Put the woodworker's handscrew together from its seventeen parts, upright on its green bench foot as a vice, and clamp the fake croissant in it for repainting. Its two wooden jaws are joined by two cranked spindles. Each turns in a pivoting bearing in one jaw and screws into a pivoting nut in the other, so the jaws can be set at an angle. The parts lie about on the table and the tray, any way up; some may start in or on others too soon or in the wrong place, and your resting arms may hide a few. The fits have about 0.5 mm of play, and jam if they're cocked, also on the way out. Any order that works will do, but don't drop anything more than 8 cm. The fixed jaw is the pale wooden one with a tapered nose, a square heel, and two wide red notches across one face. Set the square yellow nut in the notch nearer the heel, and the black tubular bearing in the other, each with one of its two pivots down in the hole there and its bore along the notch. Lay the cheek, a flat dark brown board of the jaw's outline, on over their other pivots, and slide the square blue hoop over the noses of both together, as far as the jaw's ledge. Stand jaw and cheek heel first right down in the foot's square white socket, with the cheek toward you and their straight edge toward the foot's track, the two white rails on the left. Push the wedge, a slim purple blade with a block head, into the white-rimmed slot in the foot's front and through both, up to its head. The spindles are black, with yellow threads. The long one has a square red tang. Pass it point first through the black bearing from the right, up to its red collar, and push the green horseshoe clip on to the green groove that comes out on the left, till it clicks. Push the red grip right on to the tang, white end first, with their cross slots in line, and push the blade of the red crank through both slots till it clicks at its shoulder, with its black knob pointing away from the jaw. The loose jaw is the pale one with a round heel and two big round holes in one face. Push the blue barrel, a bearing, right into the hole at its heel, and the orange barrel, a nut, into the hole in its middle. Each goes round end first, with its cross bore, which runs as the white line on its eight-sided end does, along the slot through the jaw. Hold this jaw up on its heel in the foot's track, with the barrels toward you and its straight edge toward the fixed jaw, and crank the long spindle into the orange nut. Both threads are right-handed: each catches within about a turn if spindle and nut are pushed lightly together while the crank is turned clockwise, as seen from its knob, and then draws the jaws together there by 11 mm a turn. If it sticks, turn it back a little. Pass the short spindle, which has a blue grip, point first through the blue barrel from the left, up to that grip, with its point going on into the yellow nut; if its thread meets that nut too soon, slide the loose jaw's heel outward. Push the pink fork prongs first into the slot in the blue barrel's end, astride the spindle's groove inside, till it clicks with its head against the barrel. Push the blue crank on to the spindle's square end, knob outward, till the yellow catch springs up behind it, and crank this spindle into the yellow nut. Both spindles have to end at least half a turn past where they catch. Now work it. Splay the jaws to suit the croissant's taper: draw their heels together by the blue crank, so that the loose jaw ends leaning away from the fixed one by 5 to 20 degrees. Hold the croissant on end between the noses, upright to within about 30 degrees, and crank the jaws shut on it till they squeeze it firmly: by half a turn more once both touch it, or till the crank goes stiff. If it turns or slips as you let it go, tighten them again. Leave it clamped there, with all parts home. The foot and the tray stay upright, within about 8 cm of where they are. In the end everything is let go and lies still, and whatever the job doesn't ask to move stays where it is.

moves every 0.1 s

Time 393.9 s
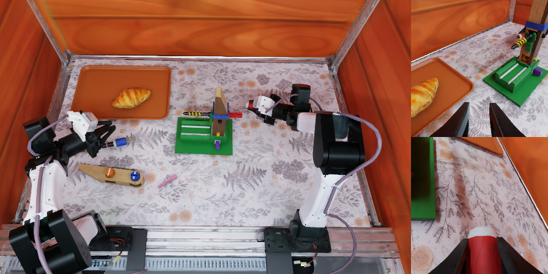C561 R542719402422541548524449582026 L434686360571524566568501427017

R505462476536491494490
R506463475536492494490
R505464474535492494490
R505464474535492493490
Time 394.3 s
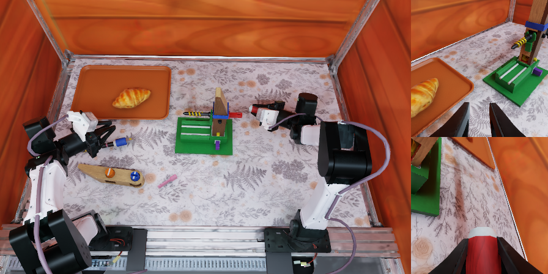C561 R544714395421531553516427567026 L434686360571524566568501427017

R505464474536492493490
R504465472536492493490
R504466471535492493490
R504466470535492493490
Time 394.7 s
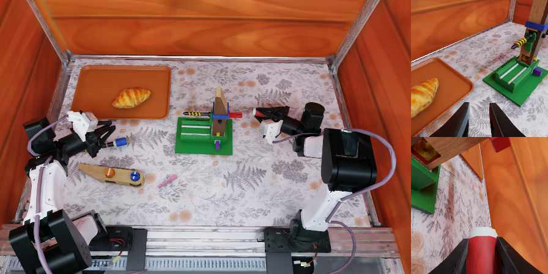C561 R546709388420520556508410542026 L434686360571524566568501427017

R504466470535492492490
R501469471533493493490
R497471473530493493490
R496476480523494495490
